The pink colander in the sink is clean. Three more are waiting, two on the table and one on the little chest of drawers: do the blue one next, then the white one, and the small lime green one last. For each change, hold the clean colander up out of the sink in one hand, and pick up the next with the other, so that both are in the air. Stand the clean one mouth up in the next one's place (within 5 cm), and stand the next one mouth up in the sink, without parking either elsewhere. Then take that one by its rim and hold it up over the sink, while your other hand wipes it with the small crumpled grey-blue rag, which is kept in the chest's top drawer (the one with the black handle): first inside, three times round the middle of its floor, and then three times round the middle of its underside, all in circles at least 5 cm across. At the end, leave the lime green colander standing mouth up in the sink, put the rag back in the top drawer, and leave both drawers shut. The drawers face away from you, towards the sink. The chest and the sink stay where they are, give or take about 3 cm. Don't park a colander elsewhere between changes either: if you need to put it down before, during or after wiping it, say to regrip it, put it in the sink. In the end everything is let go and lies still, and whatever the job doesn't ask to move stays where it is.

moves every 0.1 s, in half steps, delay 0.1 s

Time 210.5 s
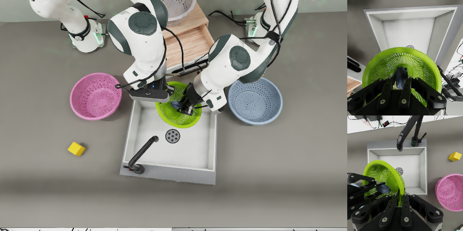C570 R480685331501599488401503511011e400602428 L500698330456590499485491402032e601601419

L482542562533516497490
L481524541526512502490
L454500522516508518490
R499496494 L434484510509506533490
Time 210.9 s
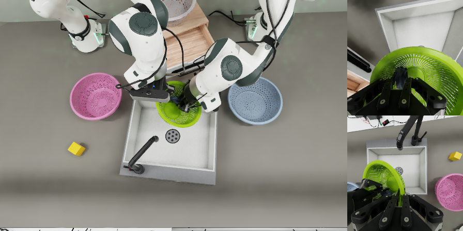C570 R481686332501599488401502511011e400602428 L499703339458590513479504402032e599603417

R499496494 L442486501506504530490
R499496494 L444482475495496532490
R499496496 L445476453487490532490
L456484457488490526490
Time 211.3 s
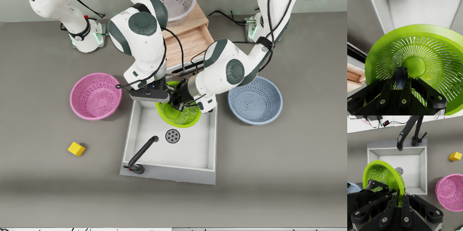C570 R480686332501599488401503511011e400602428 L490699338445582513478501402032e600604415

L468490443481484518490
R504502501 L475494431474478515490
R506502501 L482500443477482509490
R506502501 L505516442476482497490
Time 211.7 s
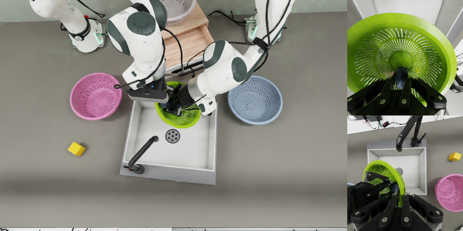C570 R480685331501599488401503512011e399602428 L486696328436577499488488401032e599605414

R505502503 L519526435474480488490
R506502501 L521526445478484487490
R502502500 L543538456481486473490
L564544463484486462490
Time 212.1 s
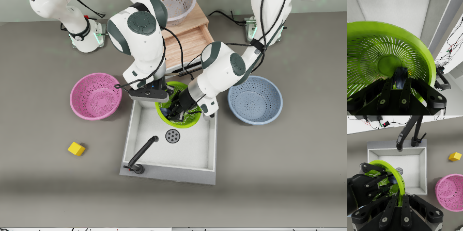C570 R480685331501599488401503511011e399602428 L487697320439578484495476403032e597605415

L560542471489488467490
R504498501 L571540494498494463490
R504494499 L587542514506498456490
R504494499 L582540517509500461490
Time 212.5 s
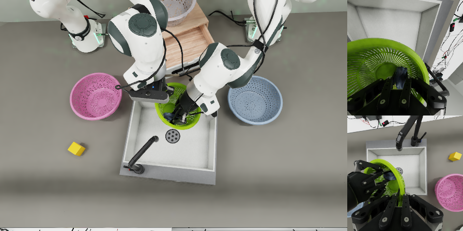C570 R480686331501599488401502511011e400602428 L493701317452585479494472404032e594605417

R502492498 L580536537520502466490
R498494498 L573536560530506468490
R497498497 L558534552527504473490
R495498497 L537528562531508482490
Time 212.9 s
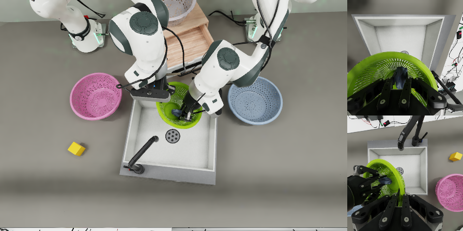C570 R481686332501599488401503511011e400602428 L502703323464593489487484402032e594603419

R493500496 L517524571535510491490
R493500496 L511524562532508495490
R495500497 L484516562531510509490
R495500497 L460508561530514521490
